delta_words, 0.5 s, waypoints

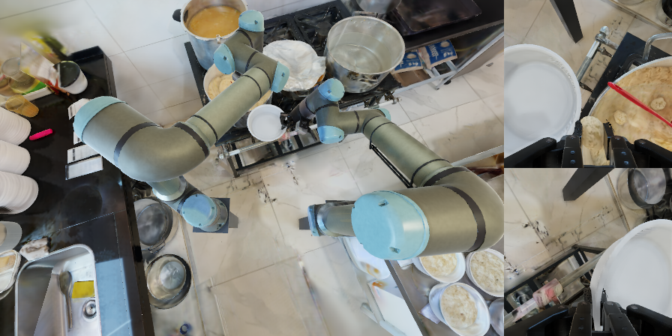R 125 846 454, -39 92 8, -90 -40 17, 9. L -16 765 563, -1 99 -11, -73 7 68, 24. Camera 986, -3 96 29, 100 3 0

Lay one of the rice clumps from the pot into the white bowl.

R right 0 close 1 L right 29 down 40 near 115 tipaway 7 cw 5 close 1
